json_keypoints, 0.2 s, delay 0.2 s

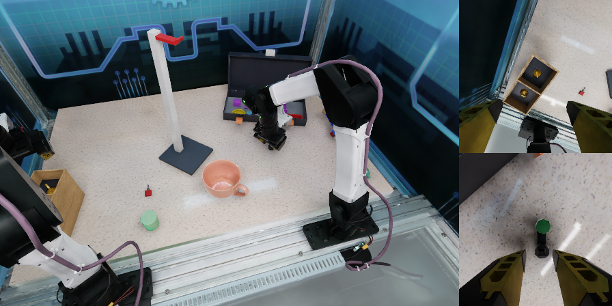R 350 -233 24, 15 -22 -96, -82 -57 0, 42. L 261 435 228, 23 10 -97, 37 -93 0, 93. Camera -225 73 694, 64 -17 -75, -26 -96 0
{"right": {"points": [332.2, -206.9, 139.7, 375.6, -216.0, 24.0, 324.6, -251.0, 24.2]}, "left": {"points": [232.8, 423.1, 344.1, 281.8, 382.5, 227.7, 239.6, 487.3, 228.2]}}

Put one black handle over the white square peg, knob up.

{"right": {"points": [331.1, -212.8, 133.3, 373.8, -219.2, 17.2, 323.3, -254.8, 17.0]}, "left": {"points": [232.7, 423.0, 344.1, 281.8, 382.4, 227.8, 239.7, 487.3, 228.3]}}
